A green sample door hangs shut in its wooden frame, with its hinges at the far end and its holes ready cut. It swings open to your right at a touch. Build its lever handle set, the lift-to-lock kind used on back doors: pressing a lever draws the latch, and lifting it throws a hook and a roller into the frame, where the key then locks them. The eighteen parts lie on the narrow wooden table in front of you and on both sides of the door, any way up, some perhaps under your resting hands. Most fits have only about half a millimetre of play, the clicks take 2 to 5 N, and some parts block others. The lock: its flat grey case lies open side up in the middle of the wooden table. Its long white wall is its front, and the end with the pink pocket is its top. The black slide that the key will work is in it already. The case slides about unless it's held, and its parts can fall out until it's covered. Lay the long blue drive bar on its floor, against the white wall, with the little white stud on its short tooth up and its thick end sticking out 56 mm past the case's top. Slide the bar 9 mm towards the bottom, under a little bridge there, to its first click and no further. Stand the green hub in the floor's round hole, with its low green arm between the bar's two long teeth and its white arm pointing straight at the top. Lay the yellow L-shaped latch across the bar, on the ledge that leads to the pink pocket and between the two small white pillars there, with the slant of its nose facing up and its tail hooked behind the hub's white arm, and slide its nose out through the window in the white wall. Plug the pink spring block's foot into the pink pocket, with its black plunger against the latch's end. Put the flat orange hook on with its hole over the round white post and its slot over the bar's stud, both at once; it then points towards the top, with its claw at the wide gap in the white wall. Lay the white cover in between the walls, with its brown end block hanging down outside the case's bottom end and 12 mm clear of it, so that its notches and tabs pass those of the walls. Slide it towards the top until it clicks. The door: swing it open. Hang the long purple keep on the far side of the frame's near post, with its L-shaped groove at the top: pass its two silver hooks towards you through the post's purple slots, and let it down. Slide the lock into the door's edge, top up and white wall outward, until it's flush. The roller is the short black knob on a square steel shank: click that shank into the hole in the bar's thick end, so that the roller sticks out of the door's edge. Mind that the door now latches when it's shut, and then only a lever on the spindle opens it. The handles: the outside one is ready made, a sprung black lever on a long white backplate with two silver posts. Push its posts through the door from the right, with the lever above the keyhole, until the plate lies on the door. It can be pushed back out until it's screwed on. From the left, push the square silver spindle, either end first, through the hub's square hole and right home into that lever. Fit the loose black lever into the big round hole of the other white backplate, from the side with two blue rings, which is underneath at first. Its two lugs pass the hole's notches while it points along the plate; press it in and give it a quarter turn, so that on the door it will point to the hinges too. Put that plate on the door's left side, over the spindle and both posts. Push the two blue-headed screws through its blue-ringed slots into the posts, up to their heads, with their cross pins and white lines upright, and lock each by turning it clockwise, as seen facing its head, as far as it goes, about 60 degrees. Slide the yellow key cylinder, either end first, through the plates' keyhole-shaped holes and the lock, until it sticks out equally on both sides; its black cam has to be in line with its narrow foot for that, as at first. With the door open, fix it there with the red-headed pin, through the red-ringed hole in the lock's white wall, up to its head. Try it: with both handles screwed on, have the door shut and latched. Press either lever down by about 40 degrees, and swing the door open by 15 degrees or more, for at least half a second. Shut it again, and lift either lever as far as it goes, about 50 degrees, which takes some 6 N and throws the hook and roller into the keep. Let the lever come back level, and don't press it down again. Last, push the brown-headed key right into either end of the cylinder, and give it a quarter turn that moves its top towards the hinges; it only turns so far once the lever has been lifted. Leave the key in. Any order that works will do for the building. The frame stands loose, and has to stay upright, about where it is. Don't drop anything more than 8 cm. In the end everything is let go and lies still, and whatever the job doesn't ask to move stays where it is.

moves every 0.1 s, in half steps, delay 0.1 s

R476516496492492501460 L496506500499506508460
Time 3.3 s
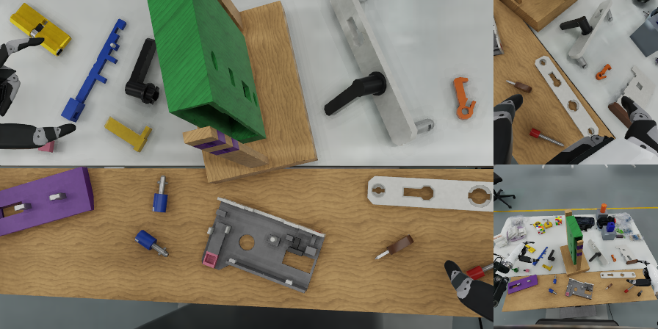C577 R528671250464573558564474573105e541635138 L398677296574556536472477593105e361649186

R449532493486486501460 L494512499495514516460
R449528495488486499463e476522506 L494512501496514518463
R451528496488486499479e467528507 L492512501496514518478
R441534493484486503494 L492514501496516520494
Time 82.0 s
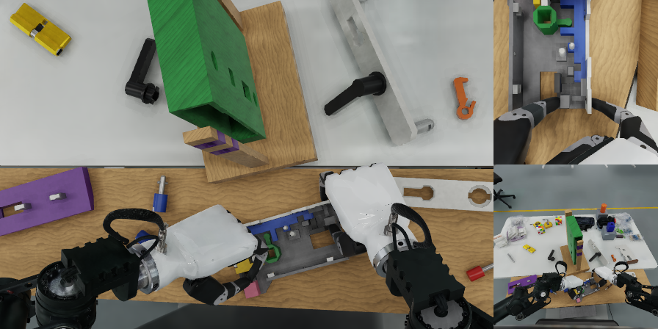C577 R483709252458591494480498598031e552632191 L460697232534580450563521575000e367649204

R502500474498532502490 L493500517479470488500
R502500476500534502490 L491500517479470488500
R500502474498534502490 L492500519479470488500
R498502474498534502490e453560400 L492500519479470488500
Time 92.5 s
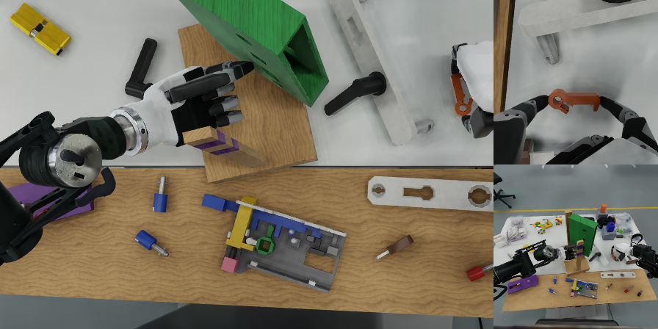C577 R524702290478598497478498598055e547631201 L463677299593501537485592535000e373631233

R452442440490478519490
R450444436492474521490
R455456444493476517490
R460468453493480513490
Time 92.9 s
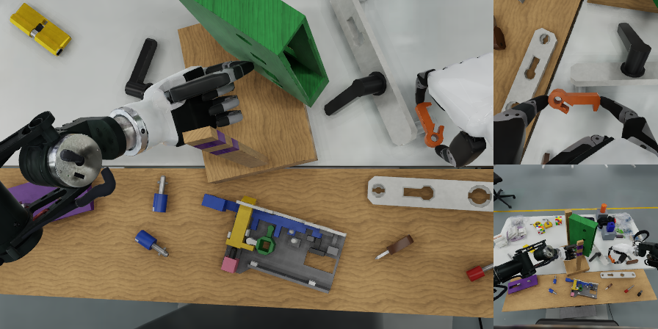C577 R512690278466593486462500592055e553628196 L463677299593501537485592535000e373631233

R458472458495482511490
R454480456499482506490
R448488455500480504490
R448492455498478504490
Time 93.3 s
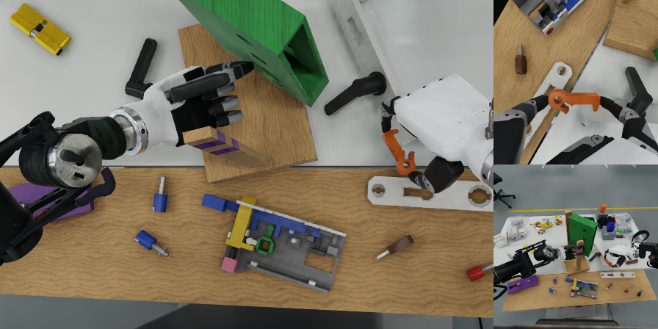C577 R502686269463591480449499586055e555627193 L463677299593501537485592535000e373631233

R446498457502478500490
R444504461506478495490
R440506461506478497490
R439512465510478495490
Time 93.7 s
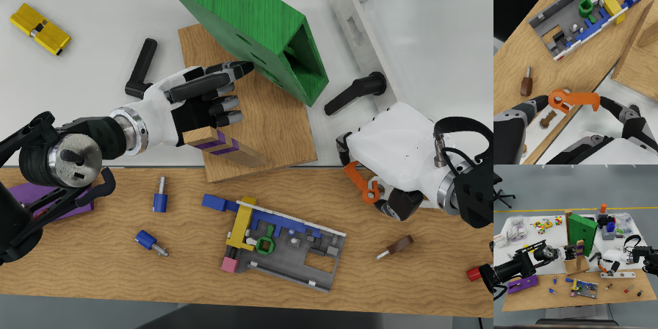C577 R491686260468592476436498577055e555628193 L463677299593501537485592535000e373631233

R437518466511478491490
R441516467509482493490
R439516469511482493490
R439522467513480491490
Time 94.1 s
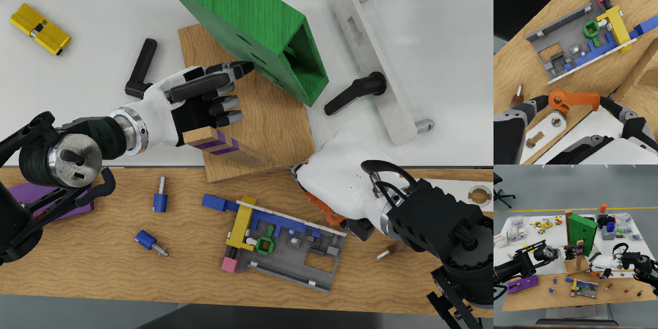C577 R480691254479596480426498567055e552630194 L463677299593501537485592535000e373631233

R439516469511480493490
R450518476508484495490e486502521
R460520484506488495490e490496525
R473514494508492495490
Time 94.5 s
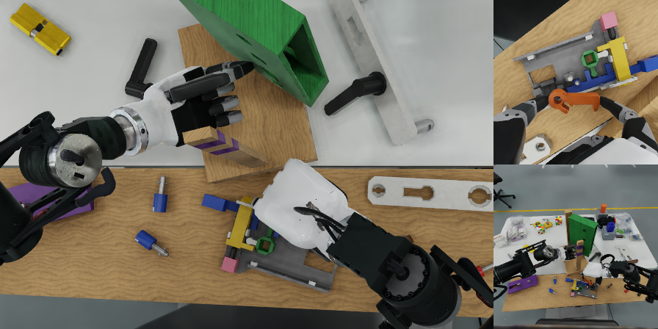C577 R470696248486598484418498558055e549632196 L463677299593501537485592535000e373631233

R477514494508492497490
R483510493504494500490
R492512499e500488518
R498514500e502484522
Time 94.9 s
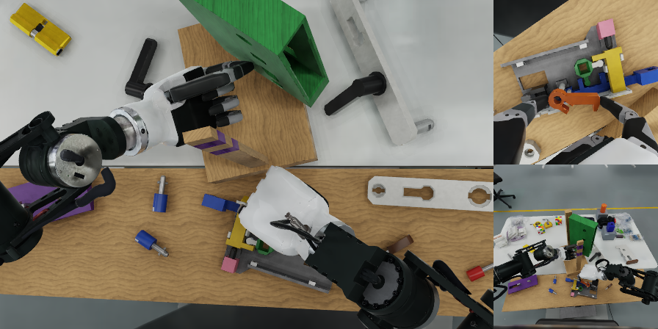C577 R466700245488598485416498554055e547632199 L463677299593501537485592535000e373631233

R505508512
R503510506
R500512502
R498512500
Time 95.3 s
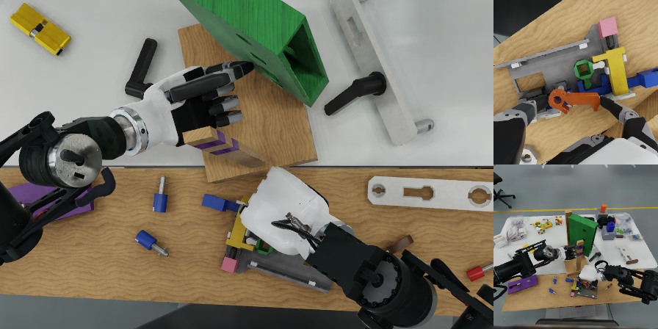C577 R467701247488598487416497554055e547631201 L463677299593501537485592535000e373631233

R498512498e499490514
R498510496e499488516
R503498510
R503498506
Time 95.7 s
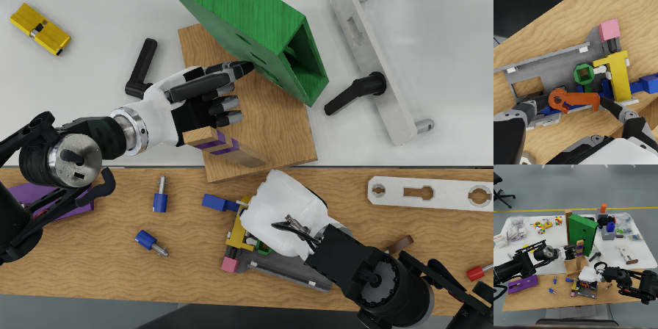C577 R466703246488598486416497554055e547630202 L463677299593501537485592535000e373631233

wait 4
R502502500
R500502498500500498490
R500504498
R498504498
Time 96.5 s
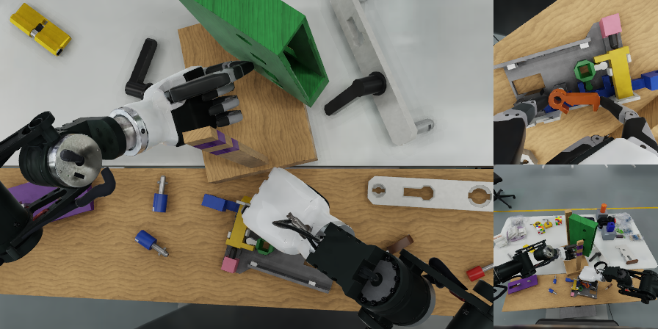C577 R467704247489598486416498554055e547630203 L463677299593501537485592535000e373631233

R498504498
R498506500e499492510
R498506498e499492510
R501502508
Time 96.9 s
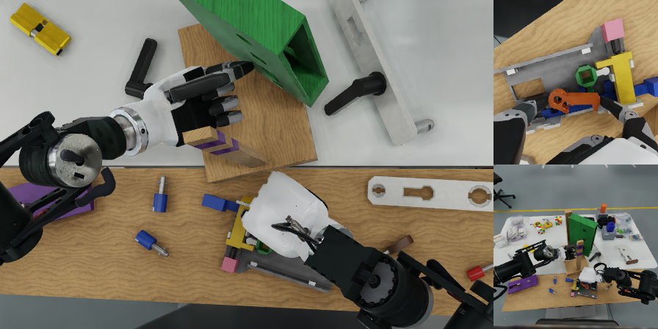C577 R466705246489598486416498554055e546629203 L463677299593501537485592535000e373631233

R500504502
R500506500
R498506500
R500506498
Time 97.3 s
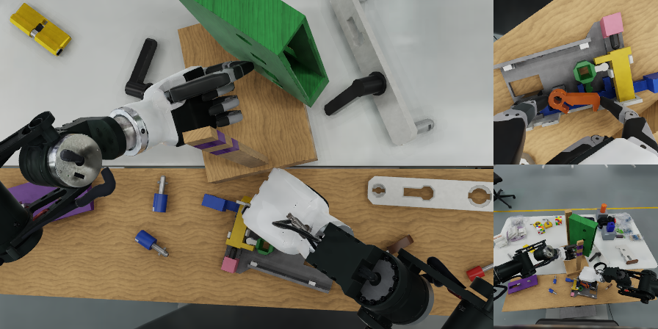C577 R467705247489598486416498554055e546629204 L463677299593501537485592535000e373631233

R500506498
R500508498
R500508500
R500508498e499494508
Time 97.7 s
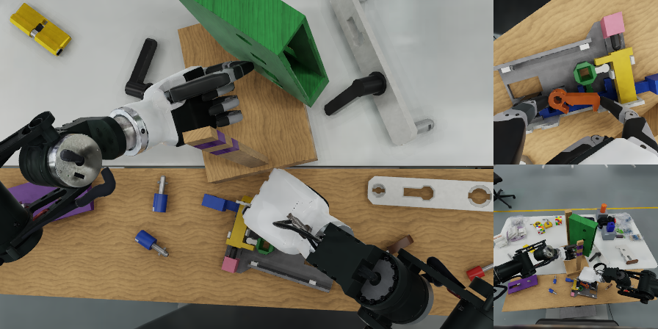C577 R467706247489598486416498554055e546629204 L463677299593501537485592535000e373631233

R500504498e499494508
R500498504
R500498504
hold
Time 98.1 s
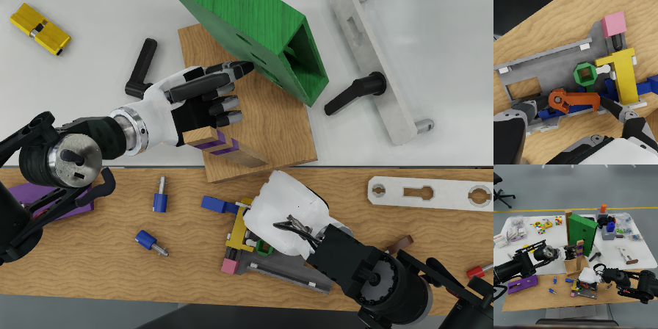C577 R467707246489598486416498554055e546629205 L463677299593501537485592535000e373631233

R500500502502500500517
R500500502502500500517
R500500500500500500512
R500500498500500500505
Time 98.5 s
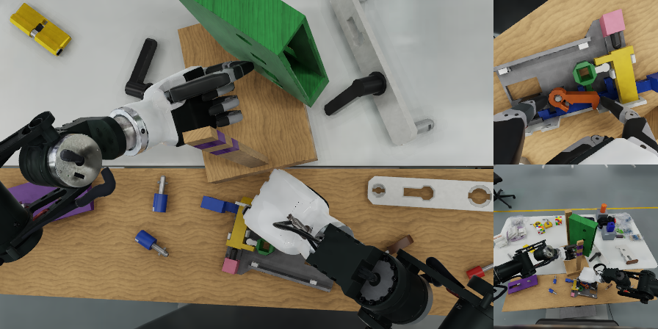C577 R467707247489599487416498554058e546629205 L463677299593501537485592535000e373631233

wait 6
R500498500
R500494500
R500488502
R500482504
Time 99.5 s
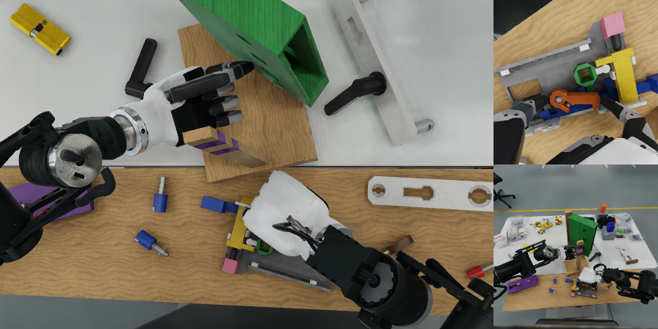C577 R467706246489599487416498554058e547628205 L463677299593501537485592535000e373631233

R509458507500504500500
R519436510500506500500
R544456520502512500464
R565486526502516500464
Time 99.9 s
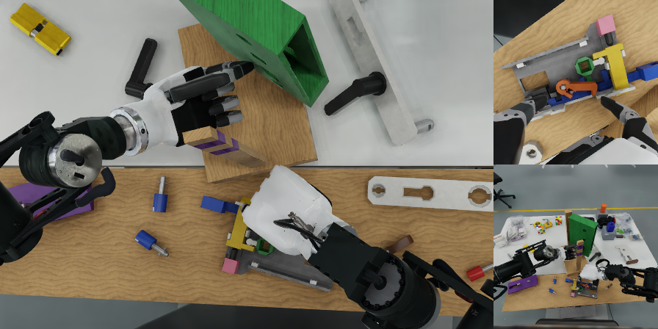C577 R470697249488598487419497558044e551624203 L463677299593501537485592535000e373631233

R574500523500520498488
R574500523500520498500
R572500524500520500500
R574502523500520500500
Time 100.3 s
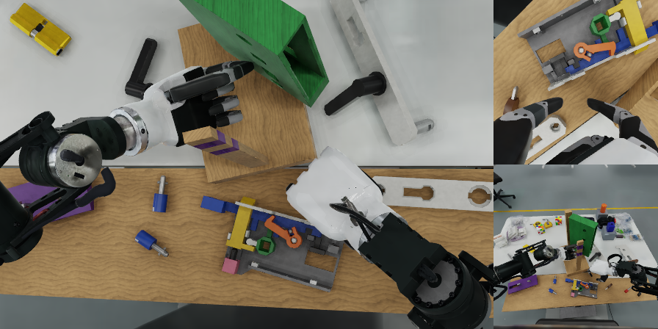C577 R484696254486598490427497569026e556621199 L463677299593501537485592535000e373631233

R547504512500512498500
R545502512500512500500
R556500521500518502500
R575502525500522498500
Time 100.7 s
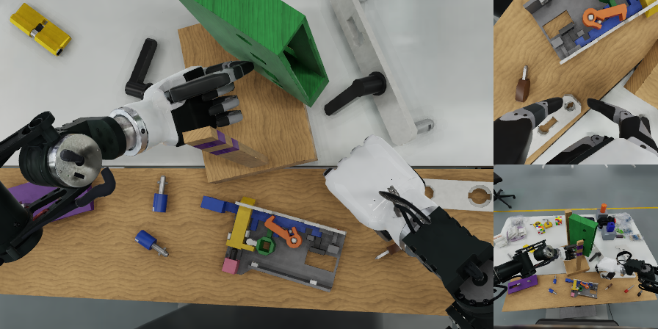C577 R495696258484598492435496576026e560618195 L463677299593501537485592535000e373631233

R545502512500512498500
R545502514500512500500
R558500521500516502500
R575500525500520500500
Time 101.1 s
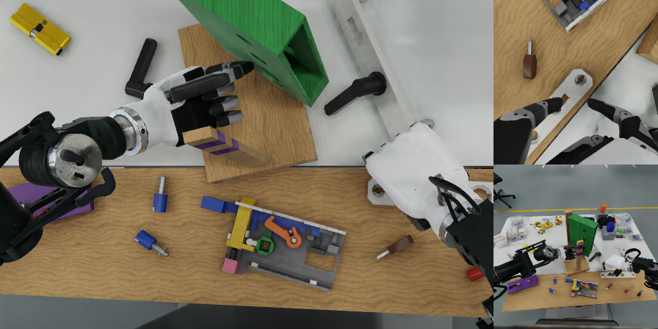C577 R506696262484598493444496583026e562617192 L463677299593501537485592535000e373631233

R543502512500512498500
R543502512500512498500
R556500519500516500500
R573500526502520500500
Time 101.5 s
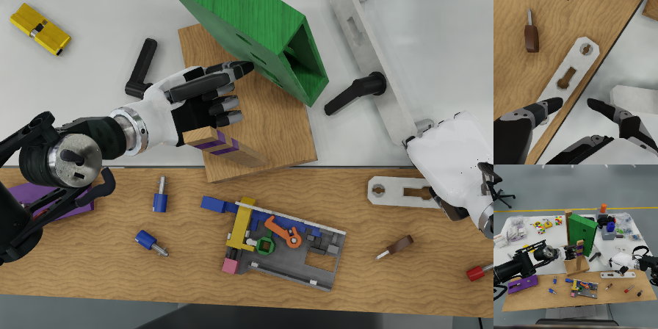C577 R517696265483598495453496588026e563615191 L463677299593501537485592535000e373631233

R543500514500512500500
R543500514500512500500
R556498521500518502500e501506490
R572500524500522500500e501506490
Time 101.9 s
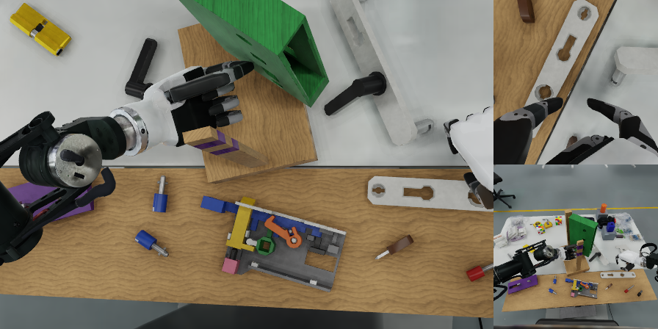C577 R528695270482598499464495593026e564615189 L463677299593501537485592535000e373631233

R543510506498512498500
R541504510500510500500
R556498521500516502500
R569498526500520500500
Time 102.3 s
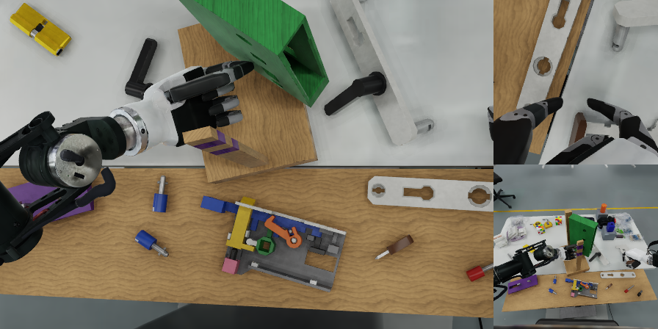C577 R539696273482598499474496596026e564615189 L463677299593501537485592535000e373631233

R540498516502512500500
R538500517502512500500
R550500522500516500500
R554500523500516500500
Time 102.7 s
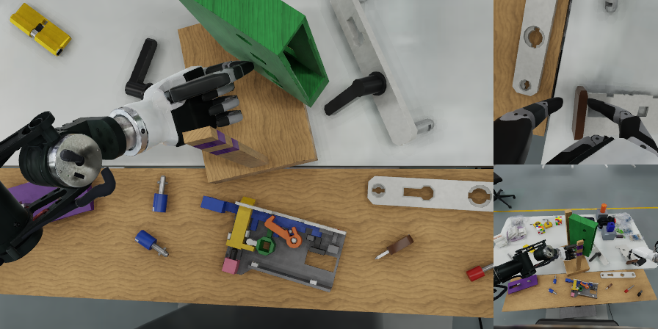C577 R549696276483598501484496599026e563616190 L463677299593501537485592535000e373631233

R538498519502510502500
R519512512502506502500
R507522509
R499524506500502500500
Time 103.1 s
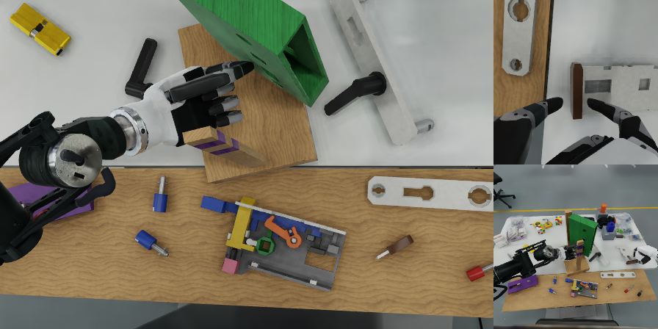C577 R555698279482598503490495599026e562617191 L463677299593501537485592535000e373631233

R499520506
R499516506
R498512504500502502500
R498510504
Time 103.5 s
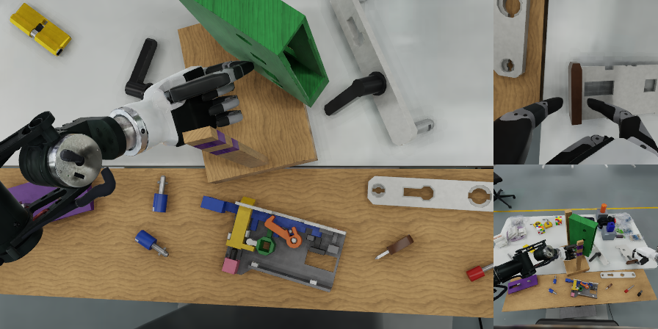C577 R555702279482598503491495599026e560620193 L463677299593501537485592535000e373631233

R500510504
R498512504
R498510504
R498504504
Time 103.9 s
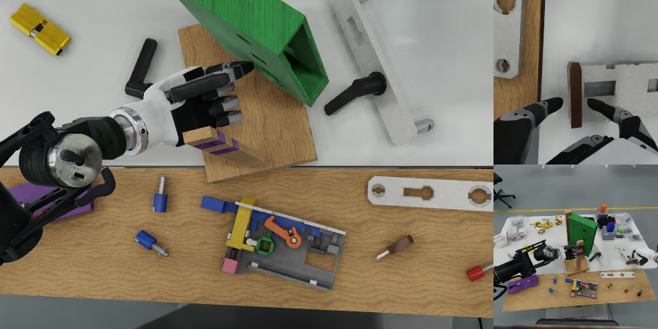C577 R556704280482598503492495600026e559621194 L463677299593501537485592535000e373631233

R498500504
hold
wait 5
R498508500
R496516500
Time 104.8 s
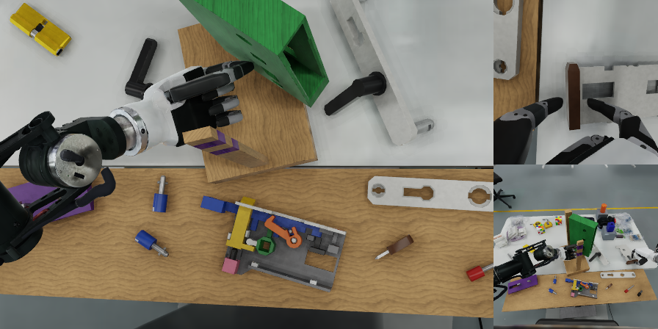C577 R556704280482598504492495600026e558622195 L463677299593501537485592535000e373631233

R494516501
R496512500
R498512500
R496512500
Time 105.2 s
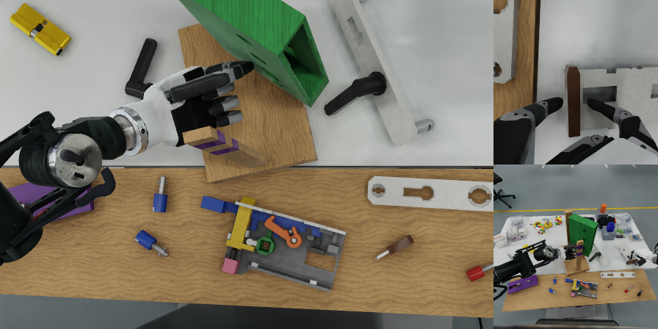C577 R555707280482598504492495600026e556623196 L463677299593501537485592535000e373631233

R494512501
R496508500
R498504498500502500488
R500504498500502500488
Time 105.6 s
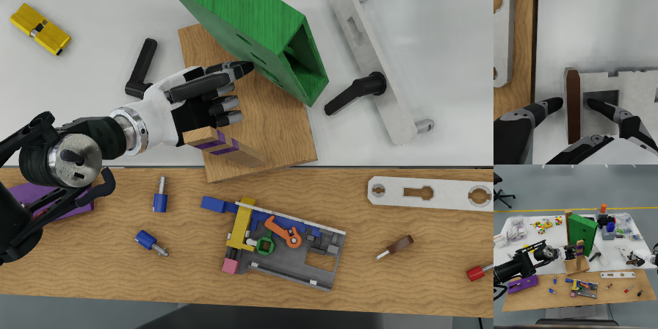C577 R554709280482598504492495600023e555624196 L463677299593501537485592535000e373631233

R500504498500500500481
R500502500500500500485
R500502498500500500488
R500502498500500500488
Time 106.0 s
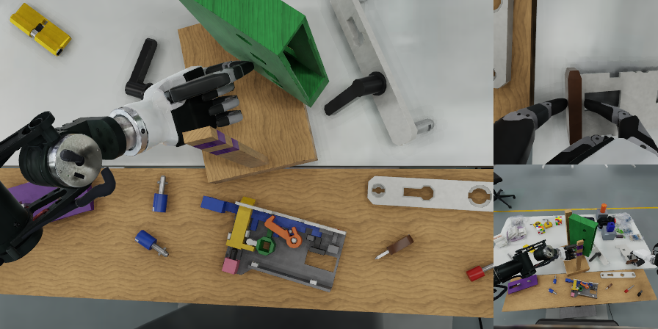C577 R554709280482598504492494600017e556623195 L463677299593501537485592535000e371631232

R500502498500500500488
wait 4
R497472494 L471500491
R497442490 L442500483
R506450495 L455504488
R501468472502490500490 L465502485502502500500
R483470449502480502490 L458500478506504501500
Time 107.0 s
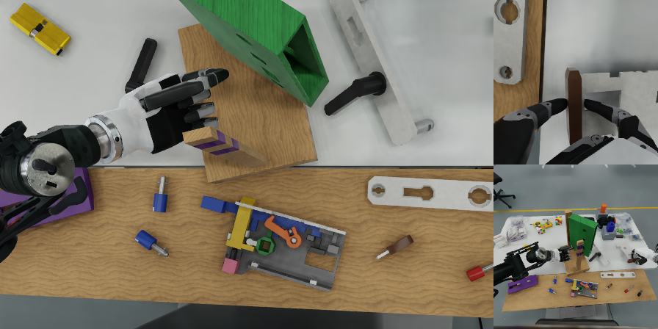C577 R552701277481598504489494599017e561618190 L455676296593501536485592536000e364630229

R485468443502480500490 L448504479508504503500
R486472439502480498490 L464506475512508505500
R484474435502478500490 L475508472517512509500
R484476433502478500490 L481508468519514508500
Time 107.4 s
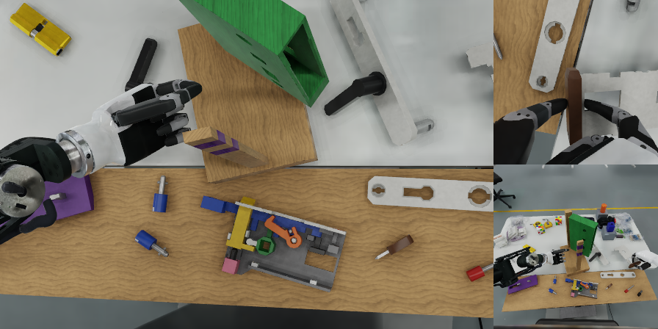C577 R547695265480598502473492596017e566612182 L447677291595501531484587546000e357629225

R494486460502490498490 L488506481511508505500
R490488459500488500490 L494508482511508505540
R479480446502480502490 L498504478517512509540
R478478436502478500490 L496508474519514508540
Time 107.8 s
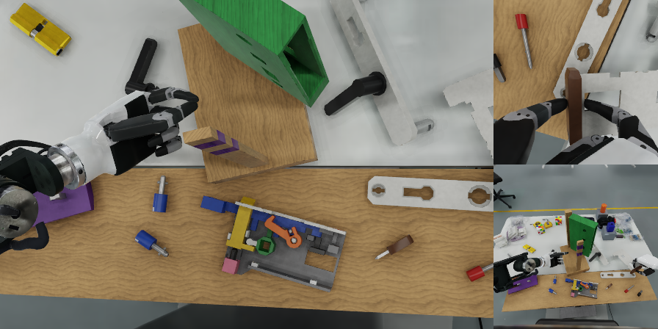C577 R543691255479598501461490592017e569607177 L445677287597503524483581557031e353628223

R490486461500488498490 L497504484511508505540
R483490463500486500490 L496506482511508505540
R466486453502476502490 L500506476519514508527
R463488449500476502490 L498508476517514509513
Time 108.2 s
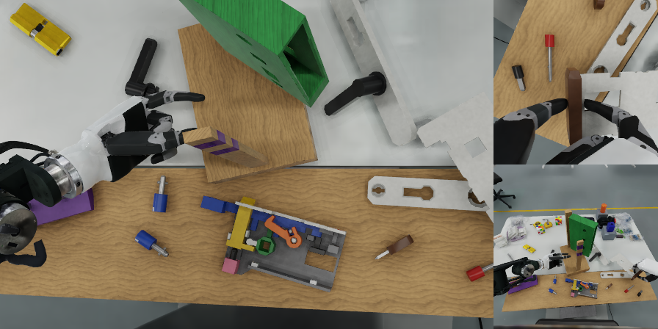C577 R537689246479598499449489585017e570602173 L445678284599506516485572567081e352627222

R458492458500476502490 L498508476519514508506
R448496461500472504490 L498508474523516510500
R455496472500478504490 L500510476517512509500
R450500482500478504490 L500508478517512507500
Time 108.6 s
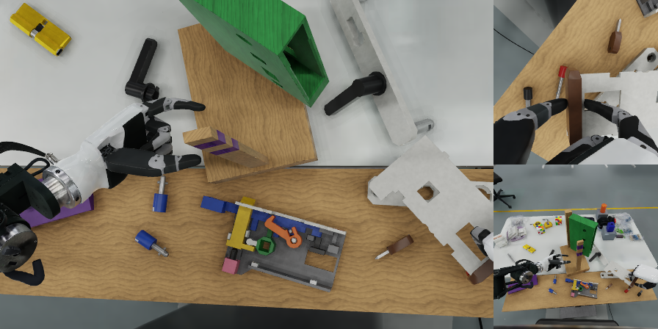C577 R529688238478597495435489575017e570601172 L445679279599510507488561578084e350626222

R434506484501472506490 L498510476521516508500
R439504490501476506490 L498510478517514509500
R439508495501478506490 L498510482517512509500
R432512498501474506490 L500510480521514508500e497506490
